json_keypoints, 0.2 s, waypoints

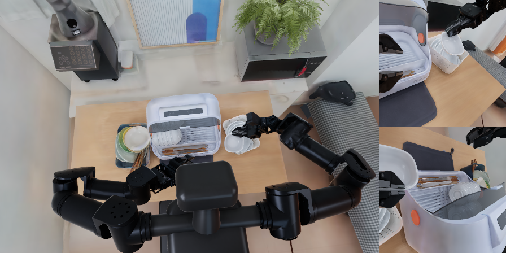R 360 -211 198, 5 75 -66, 99 -13 -7, 4. L 244 24 228, 41 -66 -62, -67 25 -70, 27. Camera 44 30 1294, 32 -2 -95, -9 -100 -2
{"right": {"points": [354.0, -301.5, 276.6, 348.5, -209.6, 198.7, 372.1, -212.8, 196.9]}, "left": {"points": [194.3, 103.3, 303.3, 228.1, 29.5, 211.8, 259.5, 17.8, 245.0]}}

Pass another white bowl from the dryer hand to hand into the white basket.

{"right": {"points": [374.3, -356.6, 257.9, 364.5, -263.6, 182.1, 384.5, -263.8, 181.9]}, "left": {"points": [196.9, 121.6, 312.0, 231.2, 47.9, 220.6, 262.8, 36.2, 254.2]}}
